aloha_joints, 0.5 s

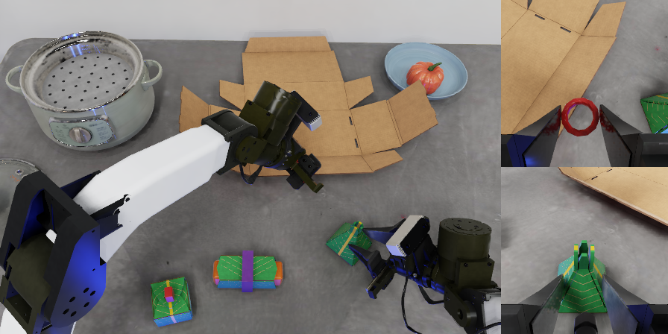R joints 1 78 17 23 -35 -25, 299 -194 40, 60 60 -53, 71 -70 1, 37. L joints -41 126 106 -31 10 13, 420 -97 101, 34 -54 -77, -84 -55 1, 35. Camera 1 9 689, 57 -1 -82, -1 -100 1
[-0.708, 2.198, 1.855, -0.538, 0.167, 0.226, 0.39, 0.014, 1.363, 0.302, 0.405, -0.610, -0.431, 0.42]

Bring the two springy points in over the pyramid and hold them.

[-0.801, 2.082, 1.672, -0.453, 0.222, 0.288, 0.00, 0.014, 1.363, 0.302, 0.405, -0.610, -0.431, 0.35]
